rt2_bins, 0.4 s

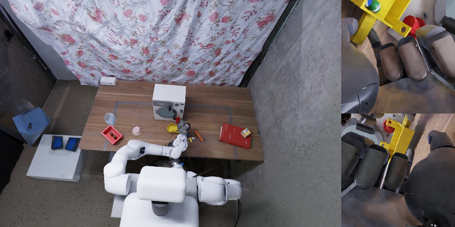R 411 -65 40, 83 -53 -17, -55 -80 -22, 31, tips -63 -141 232, -63 -183 231, -25 -141 141, -5 -144 132, 11 -151 128. L 525 -101 40, 22 34 -91, 97 -2 23, 15, tips -67 151 213, -68 179 218, -35 149 126, -21 153 116, -2 162 108. Camera -126 -21 1383, 52 2 -86, 7 -100 2

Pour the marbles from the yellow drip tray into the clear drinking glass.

0 128 128 128 128 128 128 174 128 128 128 128 128 128 128 128 128 128 128 128 128 128 128 120 174 166 124 128 134 255 128 128 128 128 128 128 128 128 128 128 128 128 128 128 128
